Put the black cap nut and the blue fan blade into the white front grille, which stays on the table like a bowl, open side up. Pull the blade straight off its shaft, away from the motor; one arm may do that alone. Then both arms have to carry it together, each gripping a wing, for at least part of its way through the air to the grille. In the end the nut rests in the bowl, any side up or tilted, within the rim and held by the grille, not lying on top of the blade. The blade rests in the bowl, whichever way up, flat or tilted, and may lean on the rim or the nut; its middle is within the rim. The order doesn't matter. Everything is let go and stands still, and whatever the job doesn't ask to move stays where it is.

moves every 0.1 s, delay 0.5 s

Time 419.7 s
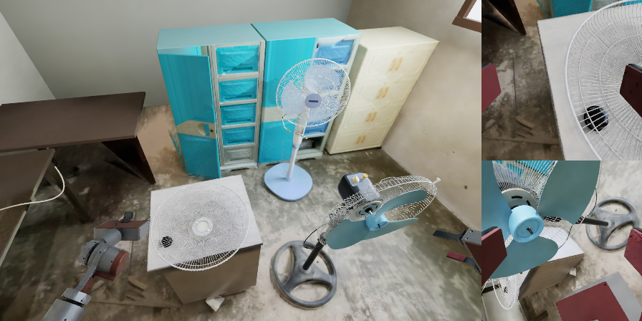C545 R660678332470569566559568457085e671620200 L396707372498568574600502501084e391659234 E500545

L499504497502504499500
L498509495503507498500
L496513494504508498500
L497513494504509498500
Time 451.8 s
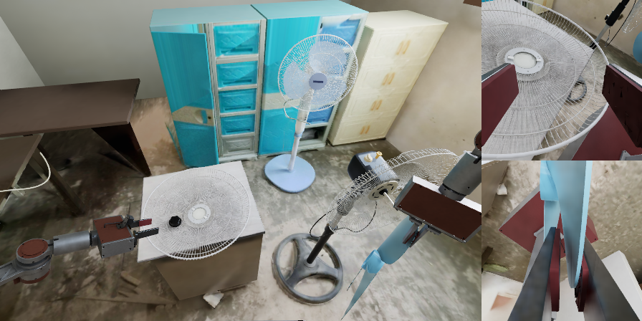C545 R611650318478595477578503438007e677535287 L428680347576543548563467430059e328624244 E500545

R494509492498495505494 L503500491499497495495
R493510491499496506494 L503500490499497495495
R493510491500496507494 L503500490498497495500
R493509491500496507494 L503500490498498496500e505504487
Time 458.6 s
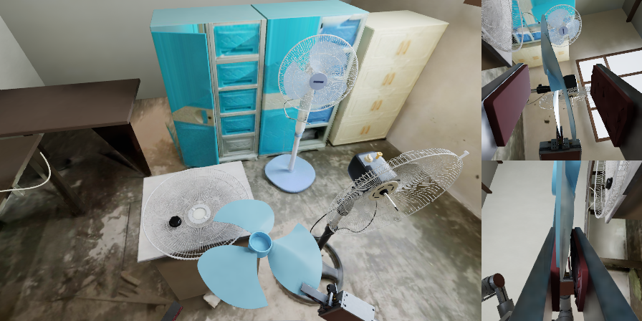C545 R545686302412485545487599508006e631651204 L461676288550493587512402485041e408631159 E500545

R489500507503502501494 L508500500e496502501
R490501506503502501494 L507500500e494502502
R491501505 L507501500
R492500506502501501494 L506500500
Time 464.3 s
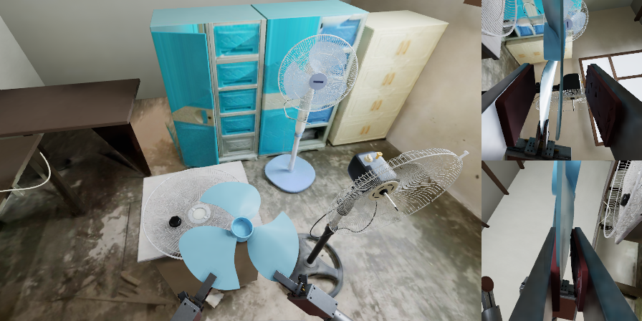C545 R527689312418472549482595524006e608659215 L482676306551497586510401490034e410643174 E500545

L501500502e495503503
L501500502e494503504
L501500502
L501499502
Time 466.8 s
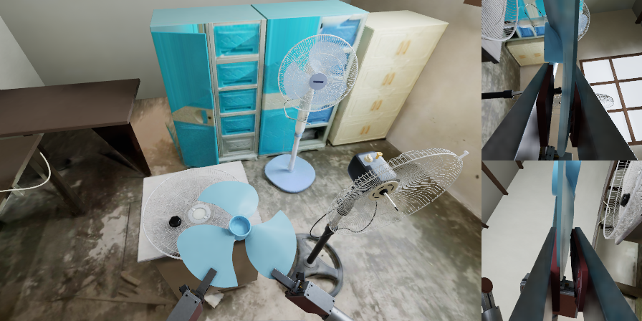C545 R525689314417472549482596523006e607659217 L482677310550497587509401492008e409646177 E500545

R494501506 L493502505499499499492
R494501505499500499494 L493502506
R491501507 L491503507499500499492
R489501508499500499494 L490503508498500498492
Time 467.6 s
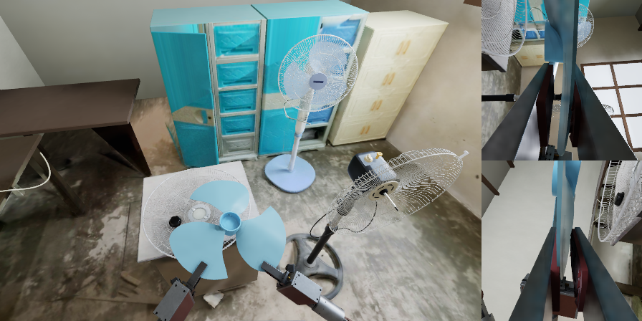C545 R518691320416477549485597519006e604660221 L474680316549499587506400496008e404648181 E500545

R491502507 L491503507499500499492e489503508
R490502509499499499494 L489504508498500498492
R489501509498500499494 L489504509
R489501508498500499494 L489503509499500498492
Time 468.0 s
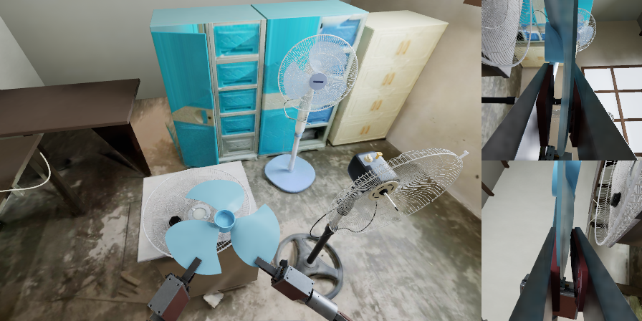C545 R513691324415480550487598517006e601660224 L469681319548500588504400499008e401649183 E500545

R493501505 L493502505
R493500506499499499494e501500507 L493502505499499499492
R491501507e501500509 L491503507498499499492
R489501508499500499494 L490504509
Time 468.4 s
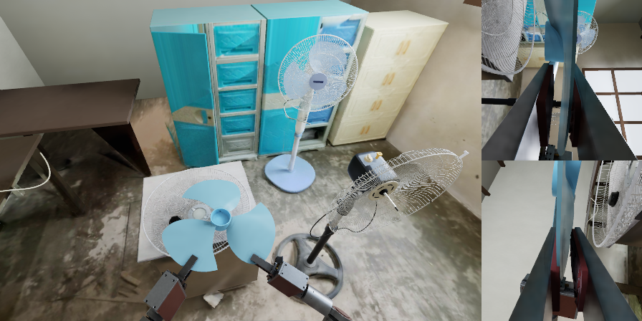C545 R510692327415482549488598515006e600660227 L466683322548501588502400500008e397650186 E500545

R489501509498500498494 L489504509498500499492
R489501509 L489503508
R493501505 L493502505499500499492
R493500506499499499494 L493502505
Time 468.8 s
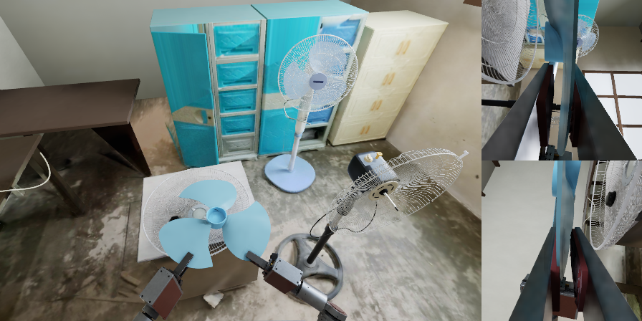C545 R506693329414485549490599513006e598660229 L462684325547502588500400502008e395651188 E500545

R491501507 L491503507498499499492
R489501508499500499494 L489503509498499499492
R489501509499500499494 L489504509499500498492
R489501509498499498494 L489504509499500498492
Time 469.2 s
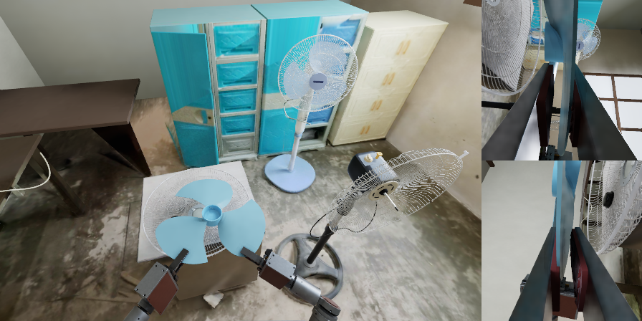C545 R502693333414487549492599511006e597660233 L458685328547503588499400504008e392652191 E500545

R493500506 L493502505
R493501505 L494502505499500500492
R491502507499500499494 L491503507498500499492
R489501509 L489504509
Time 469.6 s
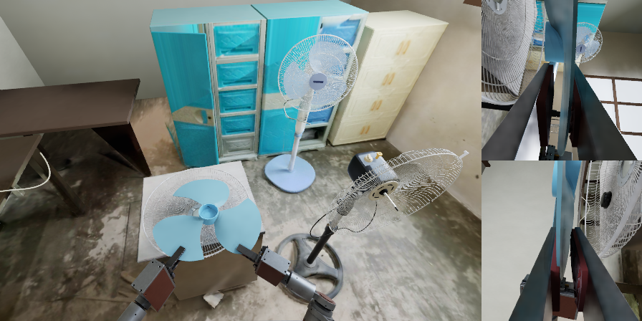C545 R498694336413490549493599509006e595660236 L454687331547505588497400507008e389653193 E500545

R489502509499499499494 L489504509499499499492
R489501508498499499494 L490504508498499499492
R493500505 L494502505
R494502504 L494503505
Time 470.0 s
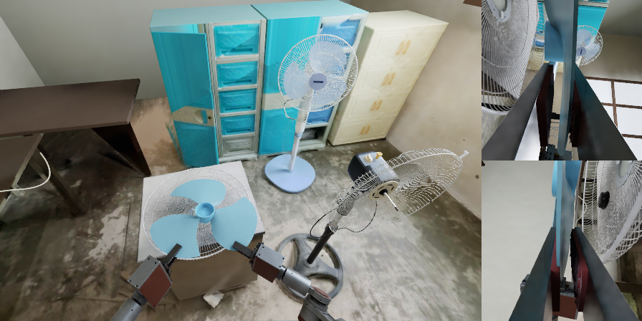C545 R495695339413492548495600506006e593660239 L450688334547505588495400509008e386653195 E500545

R493503505500500499494 L493504505499500499492
R492502506 L493504505
R493502505499500499494 L494504505
R494501504 L494504504499499499492
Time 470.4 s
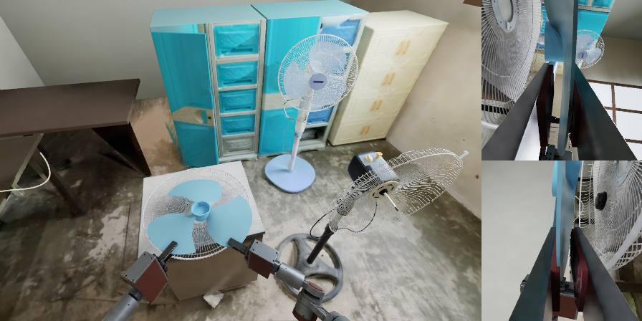C545 R491696342412495548496600504006e590659243 L446690337546507589494401511008e383654198 E500545

R495502504 L495503504
R495502504500499499494 L496503504
R495501503 L496503504
R496501503 L496502503
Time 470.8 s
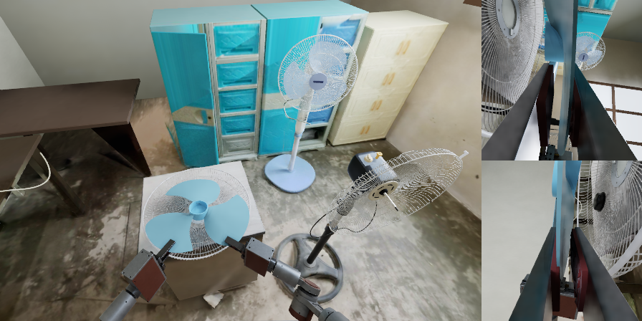C545 R488697344412496548497600503006e588658246 L443691339546507588493401512008e381654200 E500545

R497500502 L496502502499500499492
R497501502499500500494 L497502502
R497501502 L498502502
R498501502 L498502502
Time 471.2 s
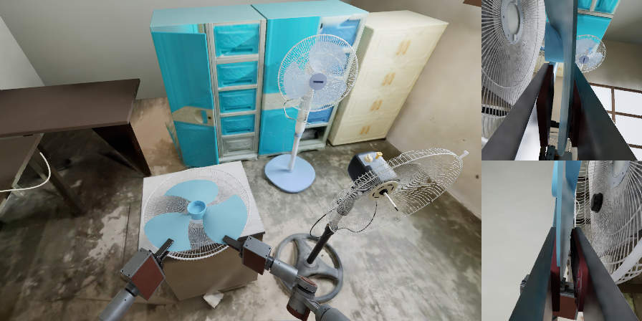C545 R486698346412498548499600502006e586658248 L441693340545508589492401513008e380654202 E500545

R498501501 L498502502
R498501501 L498502501
R498501501e503499505 L498501501
R498501501e504499505 L499501501
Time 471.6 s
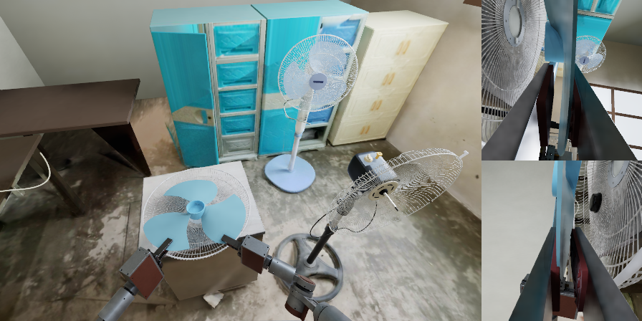C545 R485699346412498548499600502006e585657250 L440694341545508589491401514008e379654203 E500545

R498501501 L499501501
R498500501499500499494 L498501501
R498500501 L498501502
R498501501 L499502502499500500492
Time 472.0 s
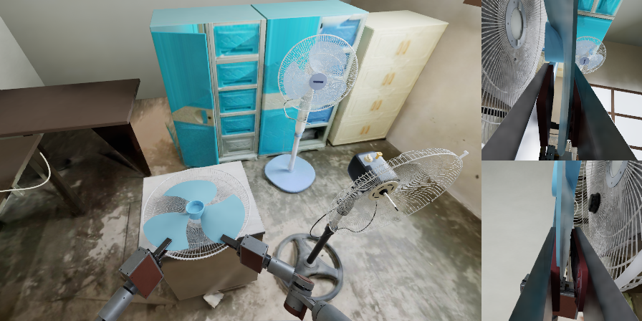C545 R484700347412499548499600501006e584657251 L439695342545508589491401514008e378654204 E500545

R498501501 L499501501
R498501501 L499501501
R498501501 L498502501
L498502501
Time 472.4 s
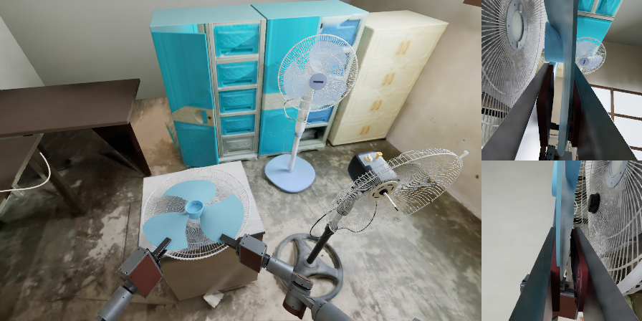C545 R483700348412499548500600501006e585657252 L438695342545508589490401514008e378654205 E500545

hold
hold
hold
hold
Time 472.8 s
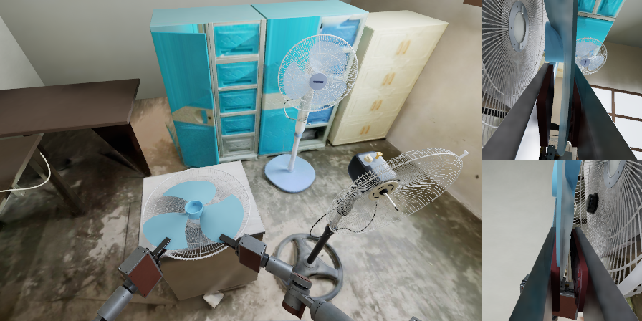C545 R483701348412500548500600500006e584656253 L438696343545509589490402515008e378654205 E500545

R500500500500499500514
R500500500500499500509
hold
hold
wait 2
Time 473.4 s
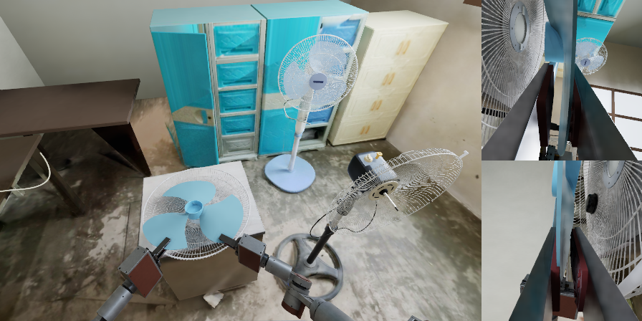C545 R482701348412500547500600500009e584656253 L438696343545509589490402515008e377654206 E500545

hold
R505500497
R510500494
R507500496
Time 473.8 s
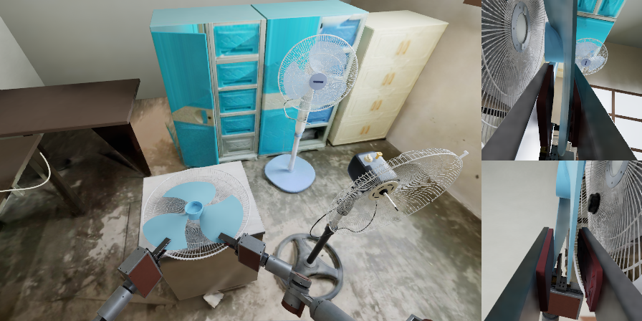C545 R482700348412499547500600501016e584656254 L438697343545509589490402515008e377654206 E500545

R508500496
R511500494
R511501494
R511501494
R512500493
R511500493
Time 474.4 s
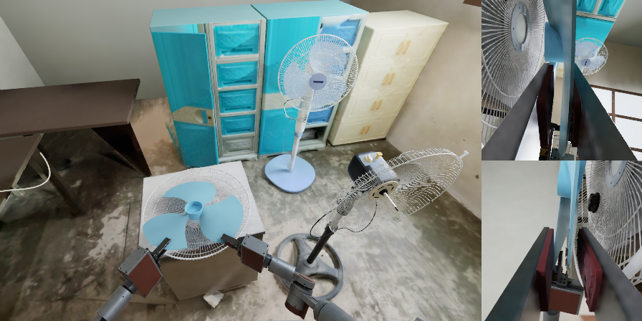C545 R485700347412499547499600501016e587657252 L438697343545509589490402515008e377654206 E500545

R511500494
R512500494
R510501495
R509498495 L501502499501500501492
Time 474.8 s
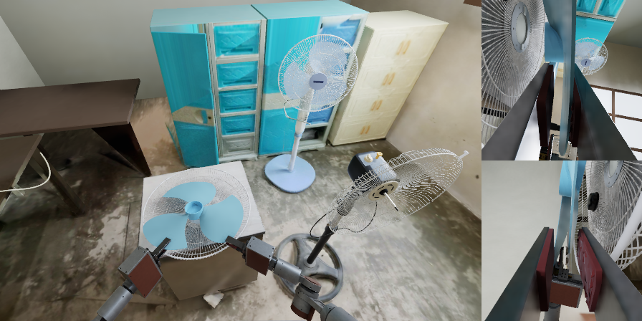C545 R489700344412498547499600501016e591658249 L438697343545509589490402515008e377654206 E500545

R509494494 L501505499502500502492
R508495495 L500505499502500502492
R506493497 L500504499502501502492
R506489497 L500504499502501502492
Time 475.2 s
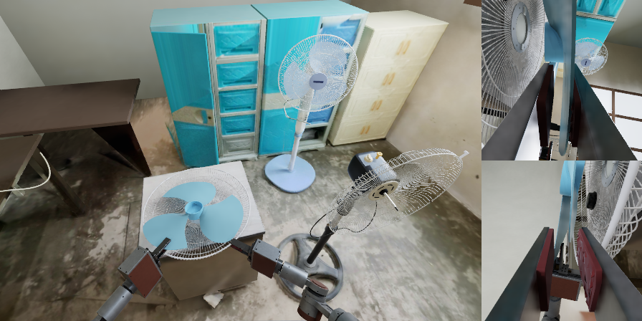C545 R494699342411499546499600501016e596659245 L438697343545509589490402515008e377654206 E500545

R506488496 L500504499502500502492
R504494498 L500502500502500501514
L500501500501500500512
L500500500500500500505
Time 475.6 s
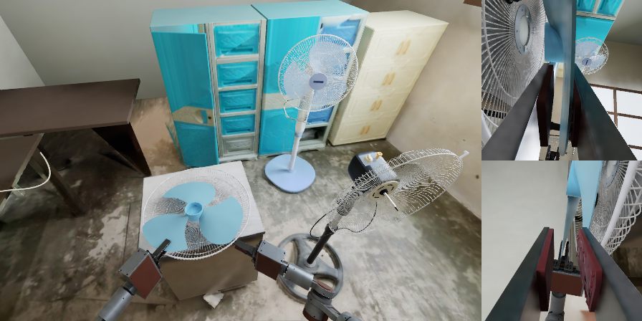C545 R497697340412499547499600501016e600660242 L437699342545508589493401513008e377654206 E500545

hold
hold
hold
R501497499 L497500495
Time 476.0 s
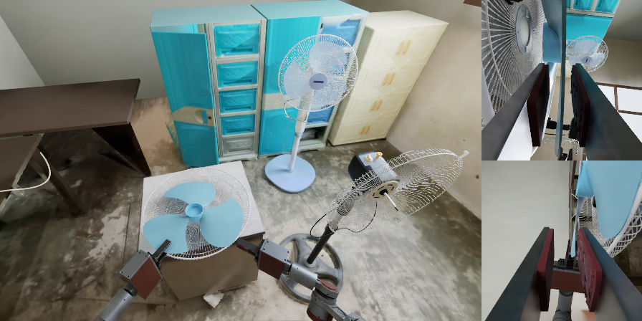C545 R499693339412498547499600501016e604660240 L437700342546507589495401510017e377655207 E500545

R502494498 L495499489
R503493498 L494500487
R503493498 L493500487
R503494498 L494499489
R503494498 L494499489
R503494498 L494500488
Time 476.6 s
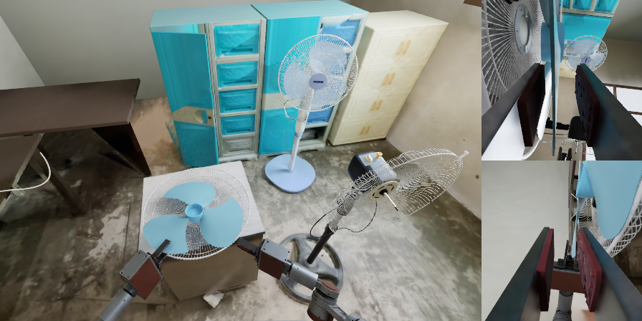C545 R500693339412499547499600501016e604660240 L437699341546506589495401510020e377654206 E500545

R503495499 L494500489
R503494499 L494499489
R503493498 L493499488
R502495498 L495500490
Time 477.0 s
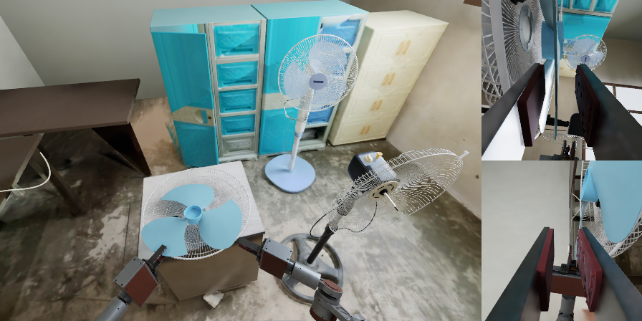C545 R501690338412499547499600501016e607660238 L435699336546506589495401510020e375652202 E500545

R507490496500500500524 L493490487500500500525
R512482493500500500524 L490479481500500500525
R511486494500500499535e522497496 L492482484499500500534
R506493496500500499526e515497499 L496487491499500500525
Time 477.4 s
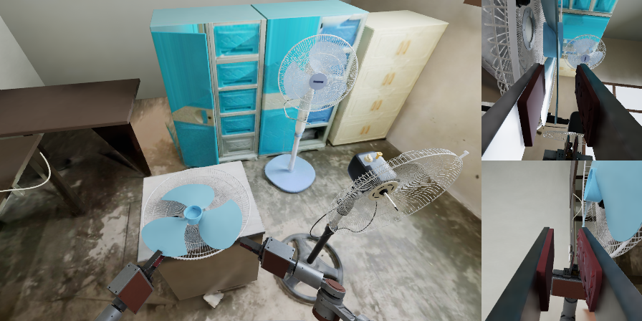C545 R502687338412499547499600501016e610660237 L433699331546506589495401510020e373650198 E500545

R504494497500500500509 L497488494500500500509
R505493498 L497487495
R505494498 L497488494
R504495498 L497489494
